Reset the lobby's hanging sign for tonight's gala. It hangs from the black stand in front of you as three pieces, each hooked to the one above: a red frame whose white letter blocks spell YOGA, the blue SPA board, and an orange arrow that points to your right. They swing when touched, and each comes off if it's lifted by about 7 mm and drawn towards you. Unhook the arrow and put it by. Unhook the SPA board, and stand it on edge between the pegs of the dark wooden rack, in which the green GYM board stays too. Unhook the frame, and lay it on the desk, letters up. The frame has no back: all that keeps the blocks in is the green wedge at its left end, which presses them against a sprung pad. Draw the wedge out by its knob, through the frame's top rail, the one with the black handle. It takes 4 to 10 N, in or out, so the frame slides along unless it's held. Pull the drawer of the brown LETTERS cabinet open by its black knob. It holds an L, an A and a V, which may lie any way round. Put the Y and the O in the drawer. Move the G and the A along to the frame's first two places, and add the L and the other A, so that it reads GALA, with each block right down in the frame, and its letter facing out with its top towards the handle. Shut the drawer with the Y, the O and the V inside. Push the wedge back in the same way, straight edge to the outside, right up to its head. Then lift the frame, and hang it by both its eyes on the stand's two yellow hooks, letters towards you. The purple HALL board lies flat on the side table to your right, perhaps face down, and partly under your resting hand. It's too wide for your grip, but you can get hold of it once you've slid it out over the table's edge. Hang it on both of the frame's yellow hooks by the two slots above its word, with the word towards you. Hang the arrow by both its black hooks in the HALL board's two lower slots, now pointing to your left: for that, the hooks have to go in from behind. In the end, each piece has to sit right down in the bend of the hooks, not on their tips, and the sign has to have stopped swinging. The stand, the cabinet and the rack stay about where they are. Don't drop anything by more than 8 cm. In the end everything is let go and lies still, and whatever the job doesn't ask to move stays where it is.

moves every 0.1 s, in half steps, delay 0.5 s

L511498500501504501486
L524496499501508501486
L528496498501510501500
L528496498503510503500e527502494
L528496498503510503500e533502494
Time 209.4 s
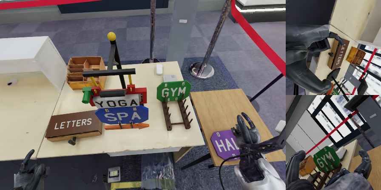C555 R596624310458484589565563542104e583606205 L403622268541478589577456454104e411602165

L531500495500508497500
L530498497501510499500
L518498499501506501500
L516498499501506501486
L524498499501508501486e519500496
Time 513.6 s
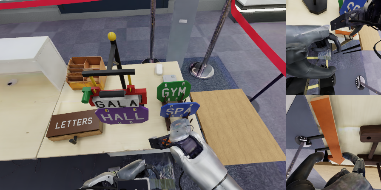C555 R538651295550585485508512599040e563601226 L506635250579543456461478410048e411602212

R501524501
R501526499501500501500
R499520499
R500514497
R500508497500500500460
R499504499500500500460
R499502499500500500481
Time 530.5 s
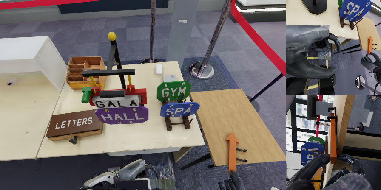C555 R588658263490507599516599494011e564604172 L506635250579543456461479410049e411602212

hold
hold
hold
R494492505502496496492 L494500505503498503500
R488484514504492493492 L488500511508494506500
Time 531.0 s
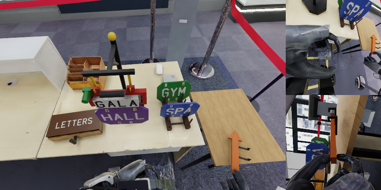C555 R588652263490507599516599495011e563603170 L506635250579543456461479410049e411602212

R485480516506490492492 L483498514511492506500
R488478517507490490492 L481500512510494505500
R487478515506490492492 L481502512510494505500
R487478515506492492492e487500504 L481502512510492505500
R493488510503496494492e480500505 L487502507504496504500
R488488511504496496492 L487502507504496504500
R485482516506492495492 L484498509508494503500
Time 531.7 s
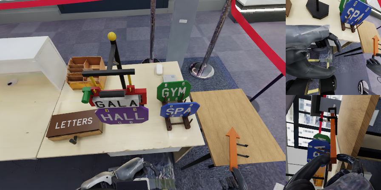C555 R585649265485505599520598498011e563603170 L505634252579548461465483408049e409602212

R484478518507490493492 L481500512510492505500
R485478519507490490492 L481502512508492506500
R485478519506490492492e491502508 L481500512510494505500
R487478518506492492492e488502508 L483500511510494505500
R485480516507494493492 L481502512508494506500e493502487
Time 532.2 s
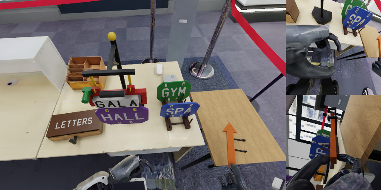C555 R582645268479502598526596503011e562604170 L501633254579553469470489405049e407601211

R482480519506490492492 L481500512510492507500
R482478519507490490492 L481502506508492506500
R484478518507490490492 L483502508510494505500
R484478518506490492492 L481502512510494505500
R488482517506492492492e488502508 L484500509507494504500
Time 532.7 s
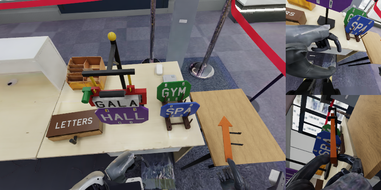C555 R579641272471499596533594510011e561604171 L497633258578559479476497403049e404601210

R485482516506492492492e486502508 L481502509508492506500
R481484515506492495492 L481500512511492506500
R480482516507490493492 L480500513511492506500
R481480518507490490492 L480500513511492506500
R482480519507490490492 L480502511510494505500
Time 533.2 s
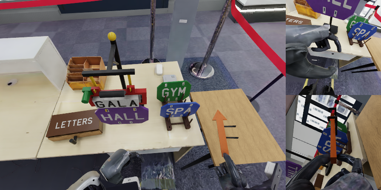C555 R574636276463497593539590518011e563604173 L493632261576564489482505402049e403601209

R487486515506492492492 L486502508507496504500
R487488512506492492492 L484502509507494504500
R481486515506490492492 L481498512510492505500
R481484518507488490492e497504511 L480500513511492506500
R481484518506488489492e495504513 L478500515511492506500
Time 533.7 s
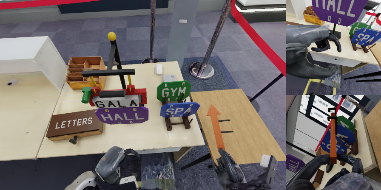C555 R570632279455496589543586526011e562605174 L489632265573568501488515402049e401601208

R480486516506490492492 L478500515511492506500
R485488511504494496492 L486504508507494504500
R487490509504494493492 L486504508507494504500
R480488513507490490493 L481502512508492506500
R477488516509488489493 L477500513511492506500
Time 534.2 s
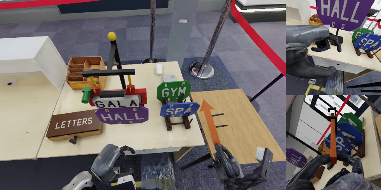C555 R566628283447495585548581534010e563606177 L485631268570570512493523403049e400601207

R478488518506488489493 L477500513512492508500e504506480
R481488515505490490493 L478504512510492507500e506508478
R478488515507490490493 L486506505507492504500
R475490515507488490493 L483502511510492505500
R475490515506488489493 L481500515513492505500
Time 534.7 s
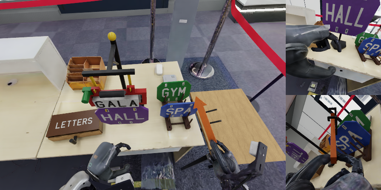C555 R561626286441495580550576542010e564606179 L481630272566572523498532405049e399601206

R475490515508488488493 L480502516512492508500
R478492512507490490493 L483502514508492506500e513508479
R478494512507490490493 L484500512510492505500e516510477
R476494512507488490493 L487506504510492505500
R475494515507488490493 L483502511511492506500
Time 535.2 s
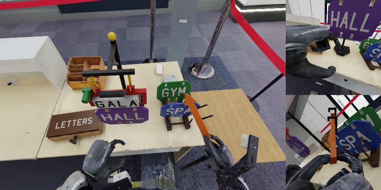C555 R555623289433497574552569550010e566607182 L476629276560572536503543410049e400602203

R475494515508488488493 L478500515511492506500
R478494512506490489493 L484500512510492505500e516508482
R478494509506490492493 L491502505504496502500e519508479
R474496510507488490493 L506508492
R474498513506488489493 L502506496
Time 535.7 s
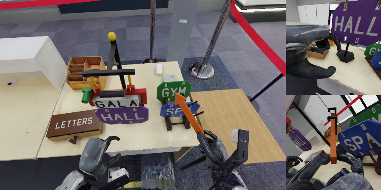C555 R549622292426499567553561559010e568608186 L471629280553570548506553415049e402603201

R474498513506488489493 L500504497
R477496511507490490493 Le513504485
R478498509507490490493 Le515506484
R476500509507488490493 L504504493
R474500510507488490493 L503502497
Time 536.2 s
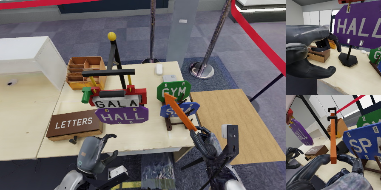C555 R543621295420503559552553567010e569608190 L469628282549569554508558419049e404604198

R473500512506488489493
R476498509505490490493
R476498509507490490493 Le513504485
R473502509507488490493 Le516506482
R474502510507488490493 L504504493
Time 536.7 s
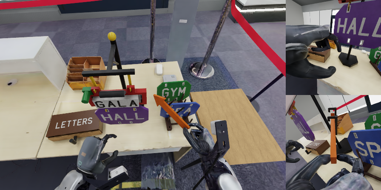C555 R536621297415508551549544575010e570608195 L468629282549569554508558419049e406605196

R474502510507488490493 L502504496
R476502509506488489493
R476502509506490489493
R474504508507490490493
R471504507506488492493 Le513504488
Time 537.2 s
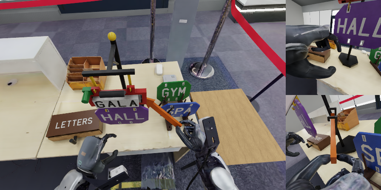C555 R529622299411513543545536582010e571608200 L468629282549569554508558419049e408605195

R471502507506488492493 Le515504486
R473500509507488490493 L506502495
R471504507507488490493
R471504507507490490493
R471504507506490492493
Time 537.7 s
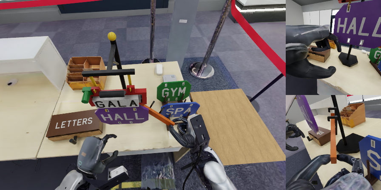C555 R523624301408519535540528588010e570608205 L468629282549569554508558419049e408605194

R471502507506488492493
R471502507507488490493
R483500505503494494493 Le513502491
R481502506503492494493 Le515502489
R476504506506490492493 L504502496
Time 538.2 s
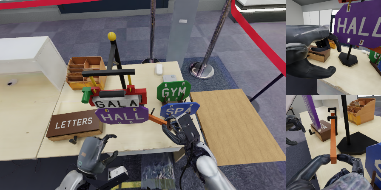C555 R516625302407526527533520592010e569607211 L469629282549569553508557419049e410606193

R474502508507490493493
R477502505504492493493
R480502505504492493493
R480504505503492494493
R483502505504494496493
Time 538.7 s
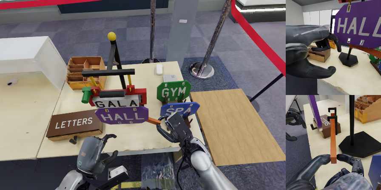C555 R510627303407532521526514595010e568606216 L468629282549569554508557419049e411606192

R484500504504494496493 Le512502492
R487500504504494496493 Le512502492
R487500504503492497493 L506502497
R487500504502494496493
R489500502503494497493
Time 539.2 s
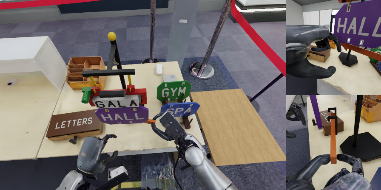C555 R505628304408537515520509598010e566604221 L468629282549569553508557419049e412606191

R489500502503494497493
R490500504503496497493
R490500504503496497493
R491500503503496497493
R489498502503494497493
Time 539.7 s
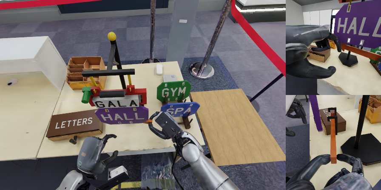C555 R502629305409539512515506599010e565603224 L468629282549569554509557419049e413606191

R489500502502494496493 Le512502492
R490500504503496497493 Le512502492
R493500501
R494496503501482499493
R496494507501466499493
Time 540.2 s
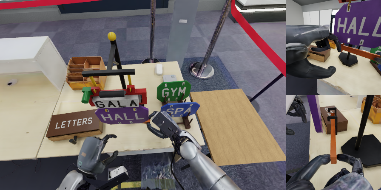C555 R500630306410542509512504599010e563601226 L468629282549569553508557419049e413606191

R504492516503480500493
R504492513
hold
hold
hold
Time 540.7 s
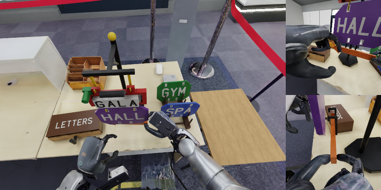C555 R498630305410543499500503600010e562600230 L469629282549569553508557419049e415606190

R503494497501500499493
R509492495
R510502490
R506504489
R505504485
R505504482
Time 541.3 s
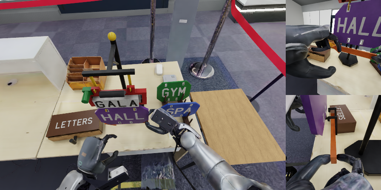C555 R498629307410543495495502600010e563597234 L469629282549569553508557418049e415606190

R505506482
R503504483
R503504489
R505504490
R503504489
